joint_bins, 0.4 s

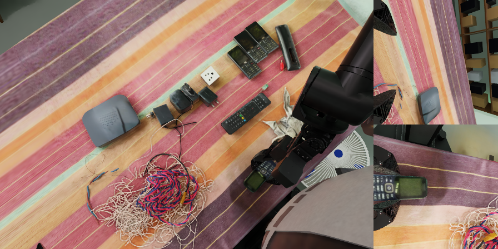R joints -82 -47 138 -141 -53 38 -16, 117 -79 24, -4 42 -91, 100 9 0, 44. L joints 13 16 46 -131 -18 54 -81, 371 454 219, 74 -29 -60, -38 -93 -1, 92. Camera 233 114 771, 19 -16 -97, -66 -75 0

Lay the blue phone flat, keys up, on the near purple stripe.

132 130 129 133 131 125 128 90 128 128 128 128 128 128 128 255
